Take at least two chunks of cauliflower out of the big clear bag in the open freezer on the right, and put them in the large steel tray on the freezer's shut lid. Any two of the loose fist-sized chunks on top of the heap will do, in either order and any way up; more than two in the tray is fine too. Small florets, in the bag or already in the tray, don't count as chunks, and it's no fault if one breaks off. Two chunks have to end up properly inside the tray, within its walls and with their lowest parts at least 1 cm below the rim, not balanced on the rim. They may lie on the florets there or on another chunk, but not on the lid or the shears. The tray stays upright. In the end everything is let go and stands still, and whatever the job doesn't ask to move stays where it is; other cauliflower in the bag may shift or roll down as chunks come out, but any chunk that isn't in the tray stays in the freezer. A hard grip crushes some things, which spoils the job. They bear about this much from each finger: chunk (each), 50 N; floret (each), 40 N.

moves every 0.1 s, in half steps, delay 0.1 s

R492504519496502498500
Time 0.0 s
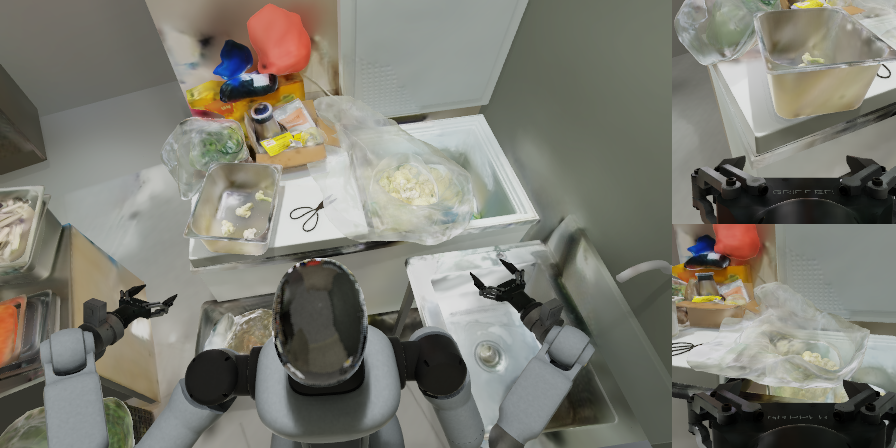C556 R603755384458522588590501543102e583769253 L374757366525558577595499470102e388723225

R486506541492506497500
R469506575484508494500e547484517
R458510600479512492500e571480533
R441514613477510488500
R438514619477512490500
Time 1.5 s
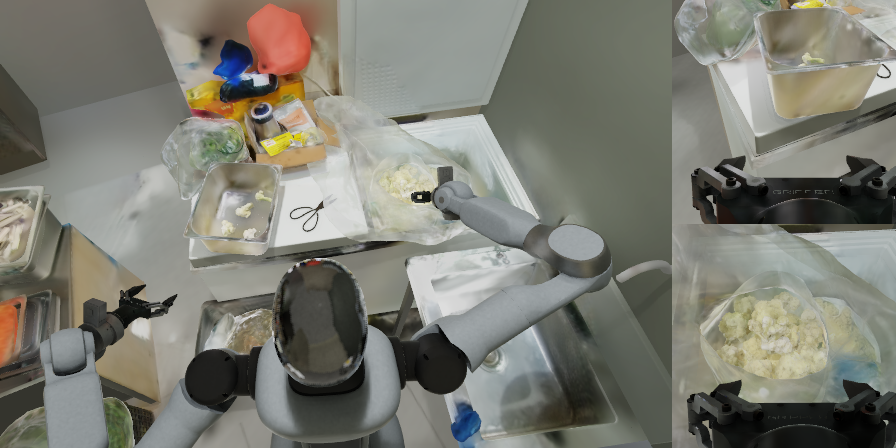C556 R576771460501577564600495504102e619674342 L374757366525558577595499470102e388723225

R484566587490502495500
R484568587492502495500
R487578577490502495500
R491578571490502495500
R493562554492502495500
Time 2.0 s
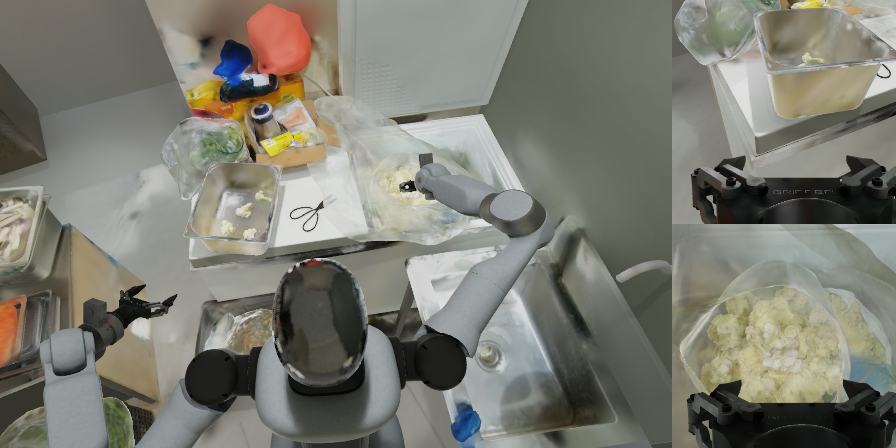C556 R571788480505582557600491504102e600678367 L374757366525558577595499470102e388723225

R498544540494502497500
R498518522
R501504510
hold
hold
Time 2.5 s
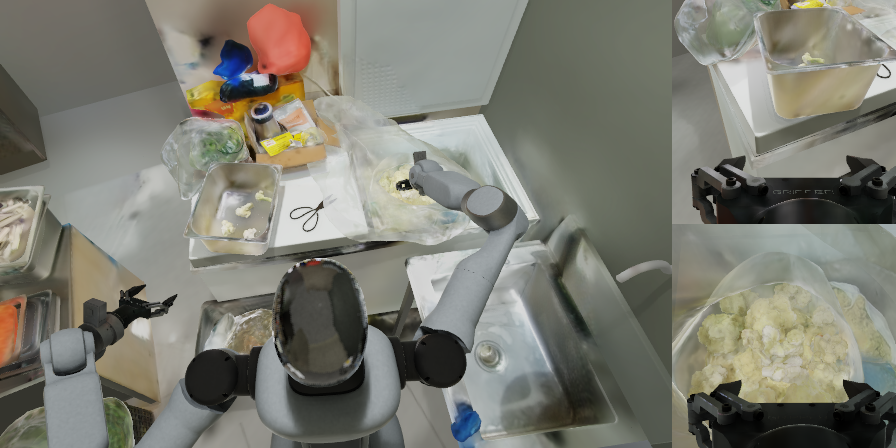C556 R571795487507584554599490503102e592684374 L374757366525558577595499470102e388723225

hold
hold
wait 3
R497518510
R494536520502496500500
R493560527502494500500
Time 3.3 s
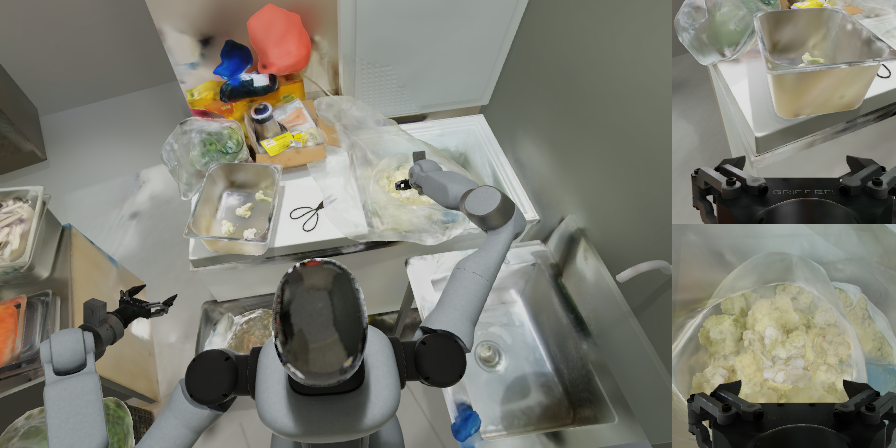C556 R570798488506584554599490504102e591686376 L374757366525558577595499470102e388723225

R499570536502494498500
R501564534
R503550530502498498500
R505540529
R507538529
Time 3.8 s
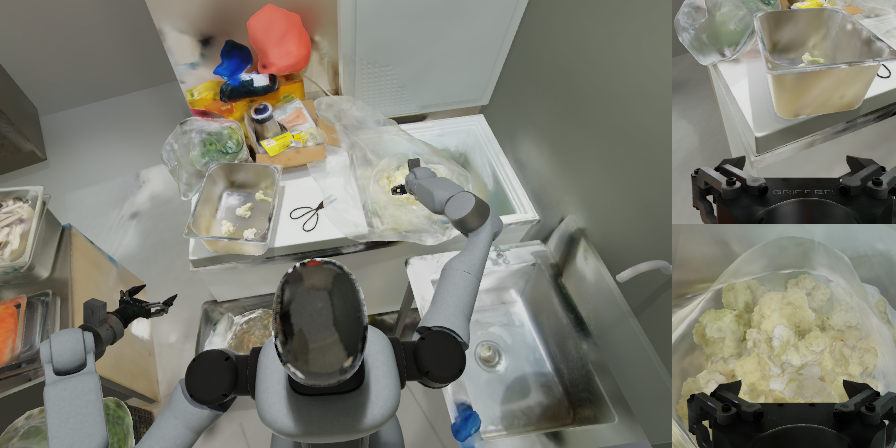C556 R568812496504583555599490508102e583699381 L374757366525558577595499470102e388723225

R505536527e456540518
R505536527e454542516
R510530525
R510530521
R509516513500500500460
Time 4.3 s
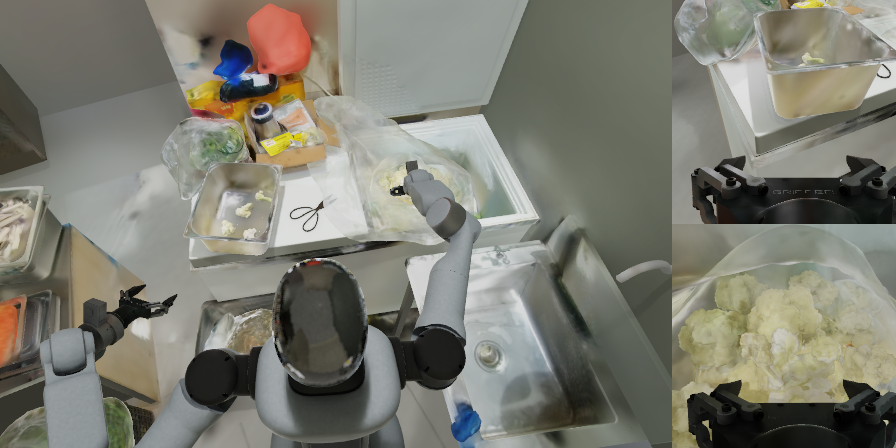C556 R568821502504583555599490508102e574709385 L374757366525558577595499470102e388723225

R506504505500500500460
R508496503500500498460
R502498500500500498460
R496500500500498500460
R496500500500498500460
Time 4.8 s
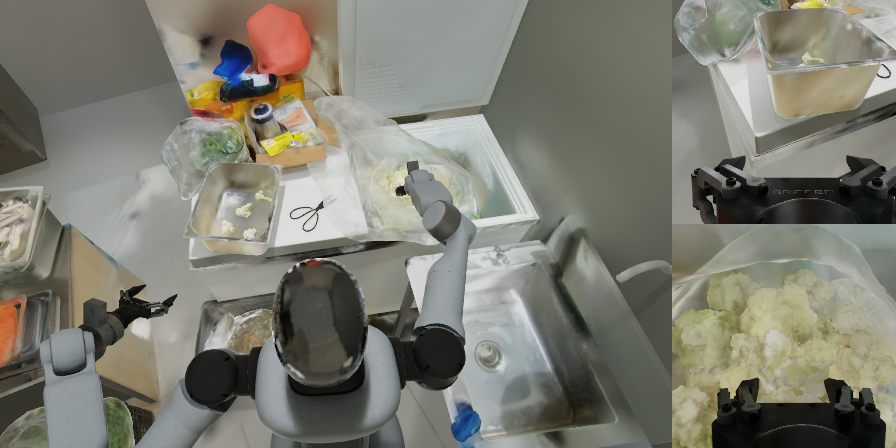C556 R570823503504583555599490508067e573712385 L374757366525558577595499470102e388723225

R496500500500500500460
hold
hold
hold
hold
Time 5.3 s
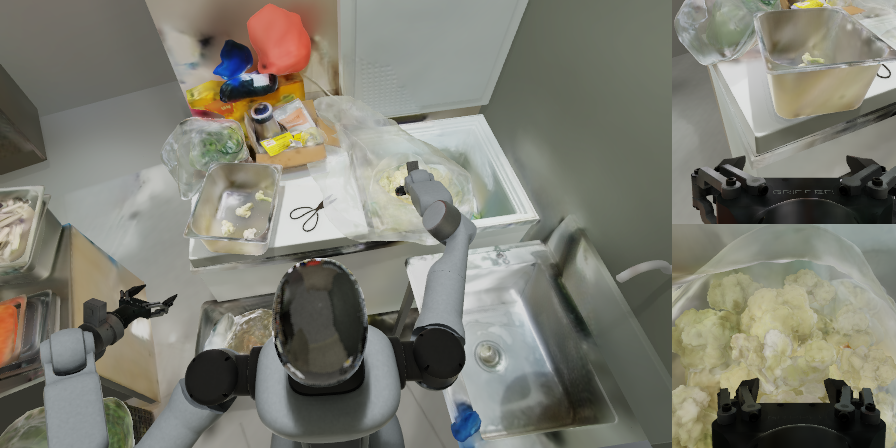C556 R570823503504583555599489508067e573711385 L374757366525558577595499470102e388723225

R498476500 L515488513502506502500
R498452500 L528476527505510507500
R504422502 L555452552509520511500e458460524
R512402505 L572438567511526515500e440446538
R508392503504498504490 L587438575510528517500
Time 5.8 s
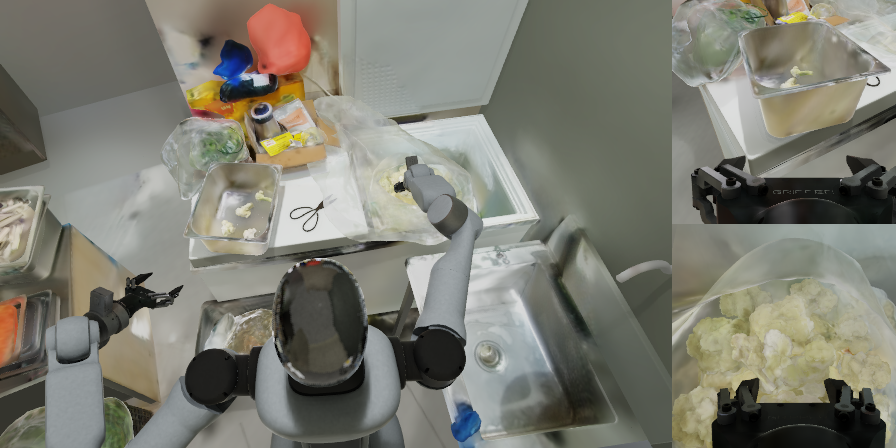C556 R568813502503584554599490509067e576703384 L382750374530556577592505461102e382719230

R498394498503496508490 L591438577511524515500
R491386485506488519490 L597440582511526515500e428464579
R476372478509480529490 L599444582513526515500e429452592
R467372469509482531490e563418446 L601458582511526515500
R449380465509484527490e549428450 L605464580511526515500
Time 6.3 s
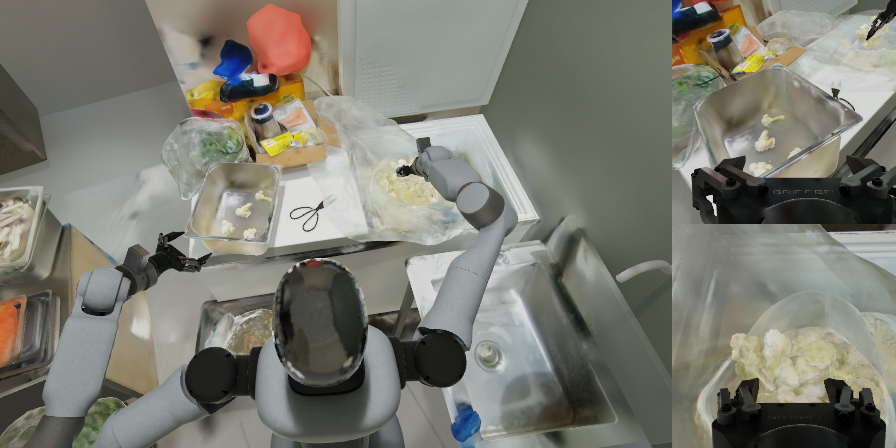C556 R562785498483580557598506520067e588684376 L405736394539554575579522443102e364710250

R424400457507482527490 L607472583517532516500
R414412452509480531490 L602476584525540516500
R402426448509480533490 L603488582525542516500
R401434446509482531490 L603496582525540516500
R395438446507482529490 L605502582523536514500
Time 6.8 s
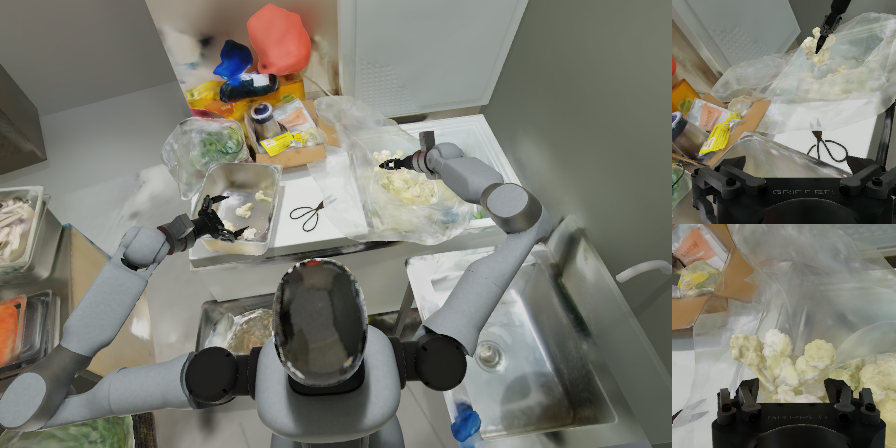C556 R539762486453567557588529538067e599673366 L433729416556547569551545427102e353706283

R393438445507482527490 L602506584519530514500
R393438447508484525490 L602506584517528514500
R393438445507484527490 L602504584517530512500
R400442450506484525490 L600504586517530512500
R412448455506486523490 L598506588519528512500
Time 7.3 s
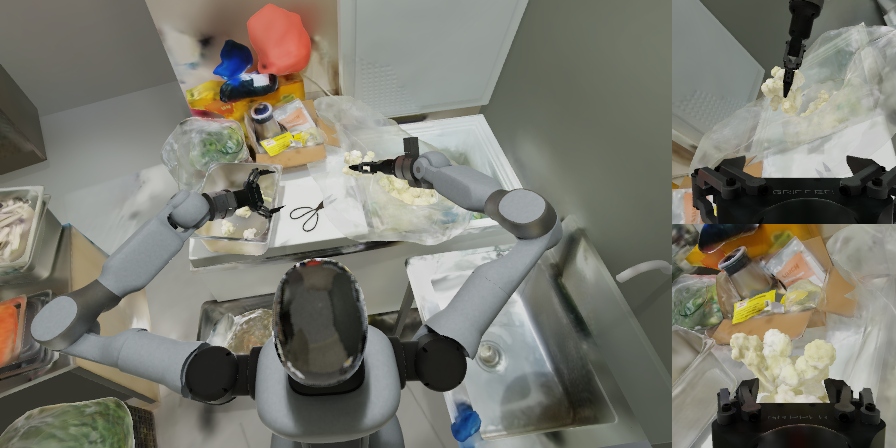C556 R510747472430550551571546553067e603673362 L462730436569543558522564426102e356702318

R438464472505492515490e510518499 L589506581517524510500e553474616
R462480480501494510490e510518501 L579508574513522509500e559472602
R490490495 L551502557511514509500
R504496502 L530500539508508505500
R507498507 L508502519
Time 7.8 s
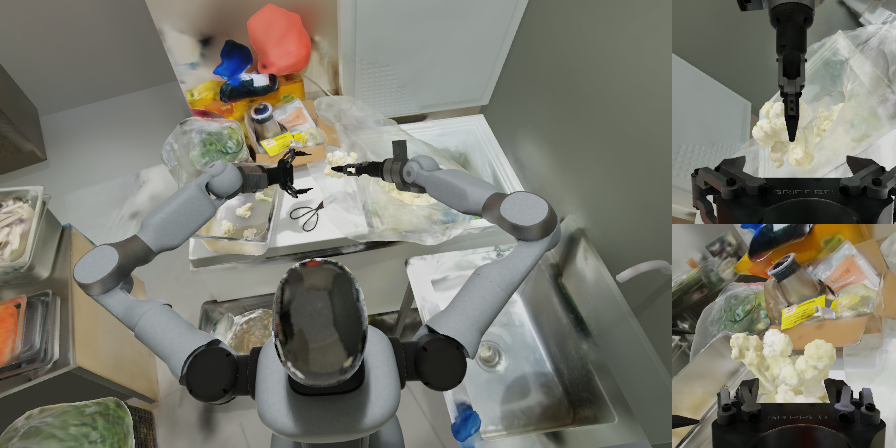C556 R497741465422541547562552559067e604675362 L483730452577542549502574433102e368697343

R507498507 L501504506
R506498505 L498504502
R506498505
R504498504
R502498502
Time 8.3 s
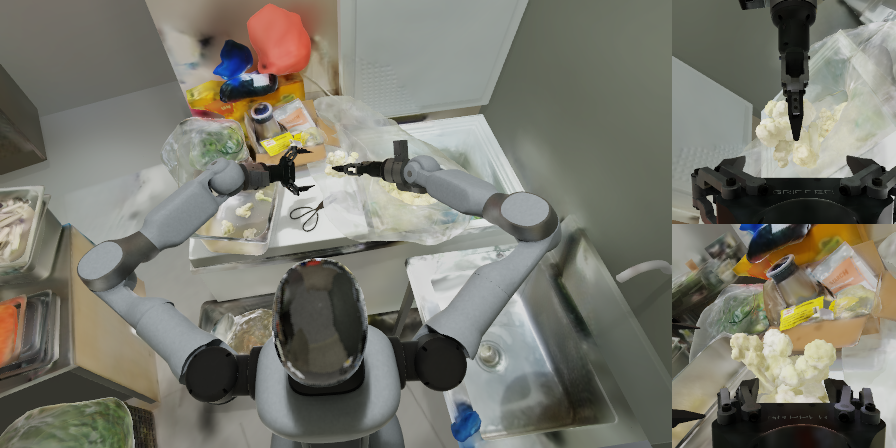C556 R498741466422541547562552559067e604675362 L483730454577542548501575434102e369697345

hold
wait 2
L515504509
L528506519
L543512530
L551514539
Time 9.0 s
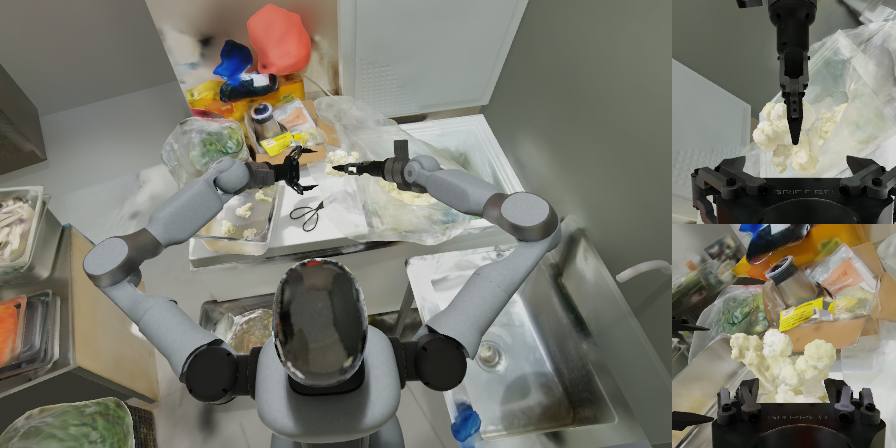C556 R498741466422541547562552559067e604675362 L488732456577542548501575434102e372697349

L549520535
L541520532
L537522532e537490534
L539522532e539488534
L532516527
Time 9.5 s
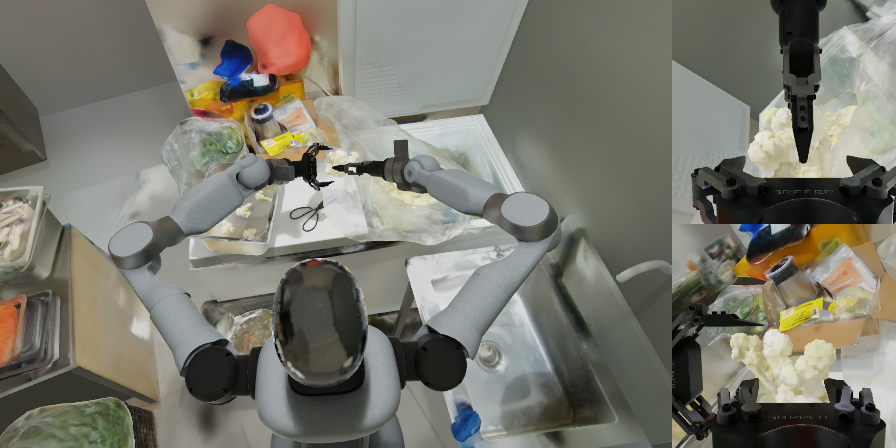C556 R498741466422541547562552559067e604675362 L500737464577542548501575433102e381697358

L524512522
L513506513500500500460
L504500504500500500460
L498498502500498500460
L500500500500500500460
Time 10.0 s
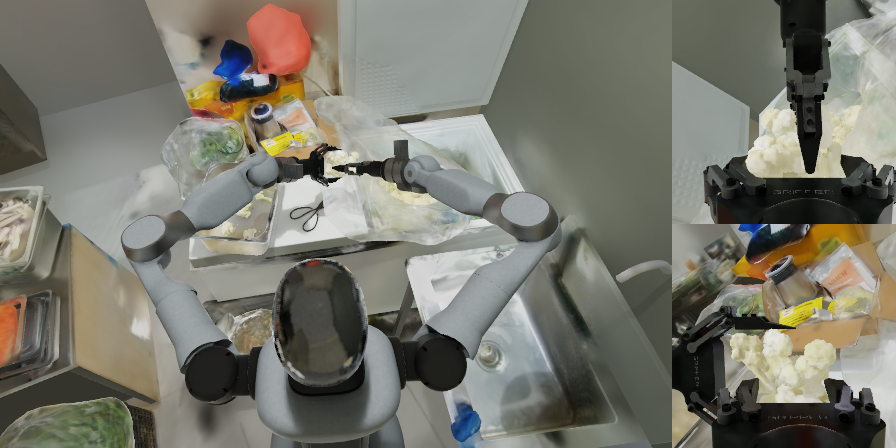C556 R498741466422541547563551559067e604675362 L504739467577542548500575434089e386697362

L500498500500500500460
L500500500500500500460
hold
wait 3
R500500500500500500536
R500500500500500500536
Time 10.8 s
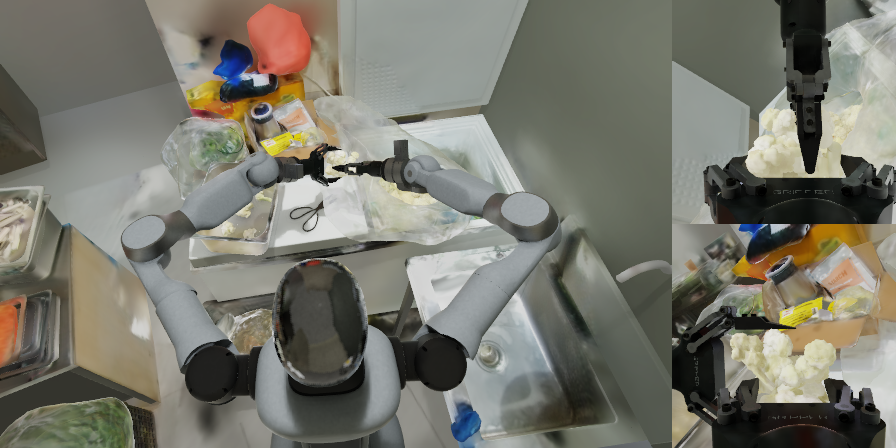C556 R498741466422541547562551559068e604675362 L504739467577542548500575434089e386697362

R500500500500500500532
R502506500500500498513 L502494500
R502506500 L502492500
R502506500 L502494500
R502504500 L500496500
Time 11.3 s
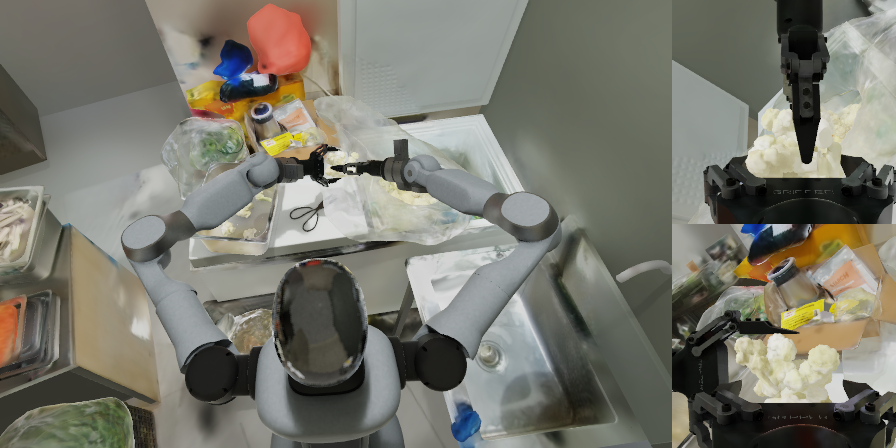C556 R498740466422540547562551559101e605675362 L504740467577543548500575433089e386697362

R502504500
R519492490
R536482477
R570462461
R590452446
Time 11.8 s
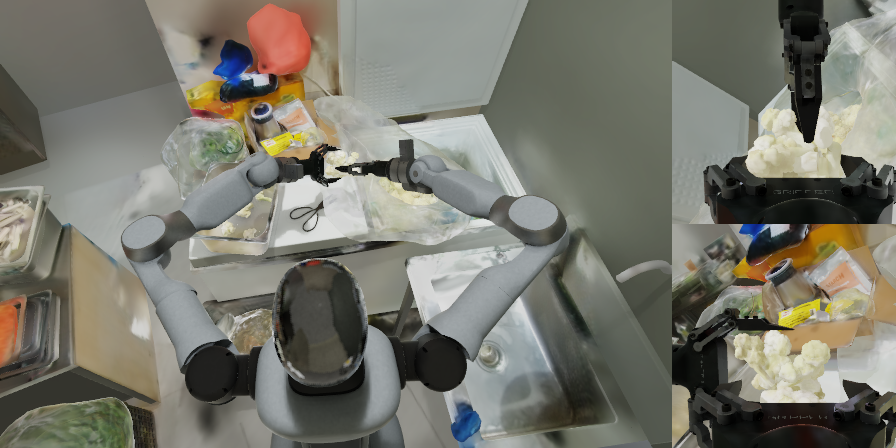C556 R504738463422541547563551559101e608674358 L504740467577542548500575433089e386697362

R602472468496510496500 L478498494498500502490
R599500489491516489500 L457496488493500505490e480476480
R595536517482526478500 L418492480491498511490e463466464
R596558541479536470500 L392490470489500515490
R592566549477536466500 L373490466485500515490
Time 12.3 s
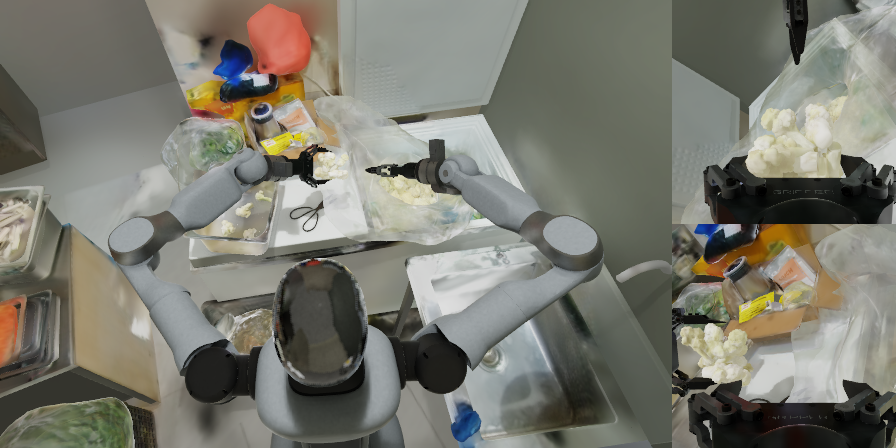C556 R530739461436555554577547543101e617672345 L492738464574549545496571430089e381693357

R596570551477536466500 L373490462484500517490
R592572549477538464500 L369490463486498517490
R586578542475540463500 L367488465486498517490
R573582533479534468500 L365490465484500517490
R567584531482528474500 L364488469484500517490
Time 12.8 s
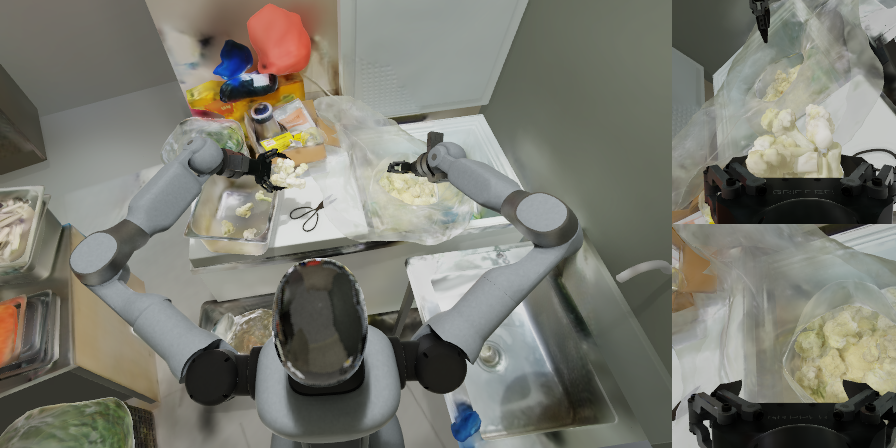C556 R553759473477580555597525504101e606666355 L459736452566566536485559421089e370687344

R564594522486522481500 L362492469484498521490
R560598520490518483500 L362494469482496522490
R553606511489518485500 L380522472484498519490
R546608506489516485500e486572543 L394552478487498515490
R538606502487516485500e490582541 L431596483489498509490
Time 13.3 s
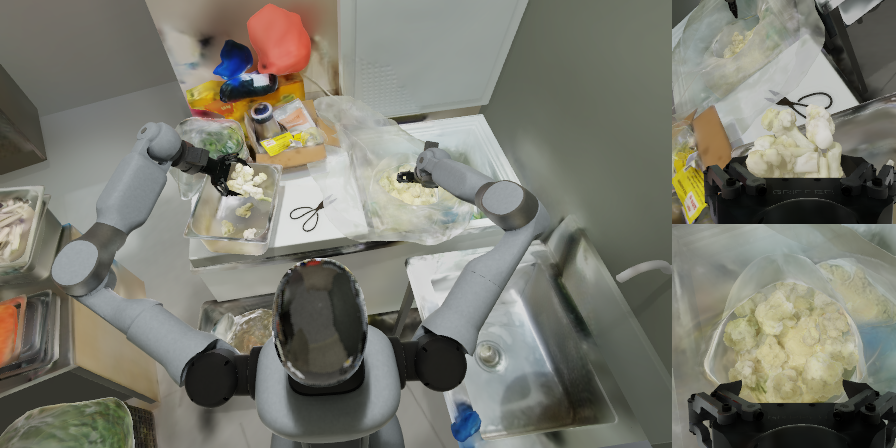C556 R568783477502588547598507484101e595672368 L427737444553581526476544413089e366684338

R532606501489518487500 L466614495494498503490
R522580502493514491500 L494628495494500503490
R514556501495508493500e494554518 L506624499496500504490
R512524503498504496500e510544503 L510604499496500504490
R500510500 L510588497496500504490e510510519
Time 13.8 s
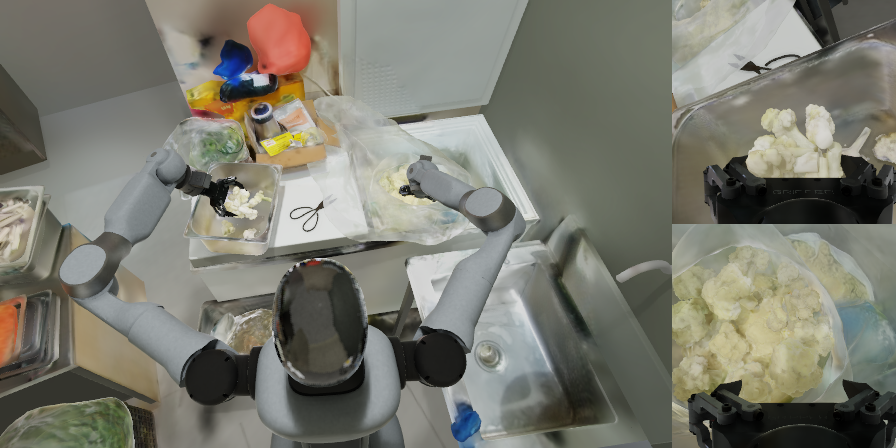C556 R575802478516590540596495473101e592687375 L421765443550584523475539411089e365691338

L508564501
L504554498
Re515522495 L502544500
Re517526494 L500542500
R498504498 L498526500
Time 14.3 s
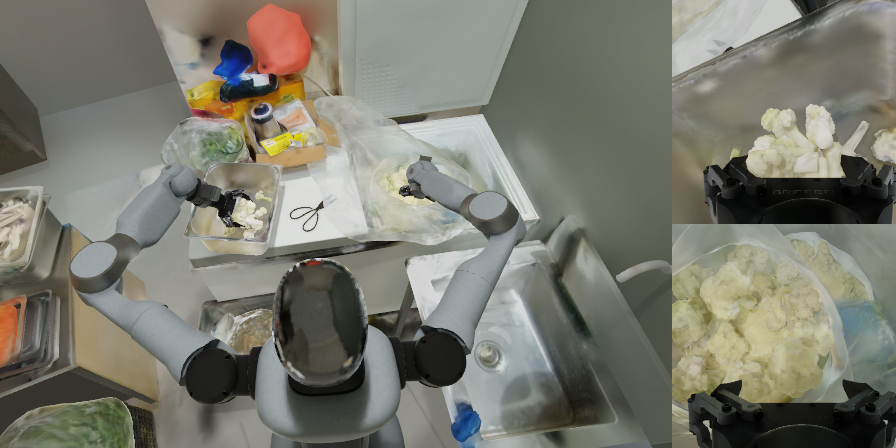C556 R576803478516590540596495473101e594691375 L422779443549584522474538411089e367693341

L498512498
L500506500498500502514
R498496502 L500506500498500502514
L498506498500500500512
L496506498500498500505
